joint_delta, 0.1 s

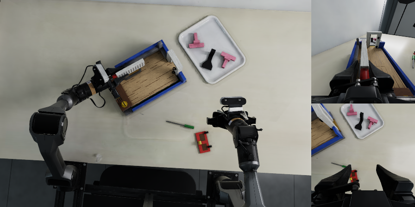R joints 5 71 -48 2 51 -1, 267 -273 169, 37 6 -93, 9 -100 -3, 73. L joints -1 122 -49 63 -63 -22, 414 121 91, 54 -80 -27, -83 -56 0, 27. Camera 127 -26 1315, 14 1 -99, 7 -100 0

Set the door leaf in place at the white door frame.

R621489591486500572499 L529452522542504471501
